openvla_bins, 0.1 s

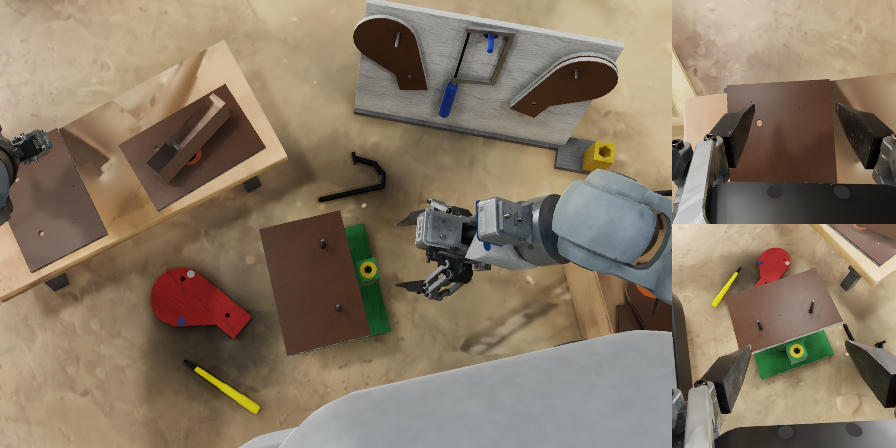R 85 41 925, -62 14 78, 6 -97 23, 80. L -476 -113 1053, -21 -24 95, 90 -42 9, 69. Camera 1191, 0 -23 -97

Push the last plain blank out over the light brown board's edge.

128 128 128 128 128 128 201 121 118 141 126 128 125 177
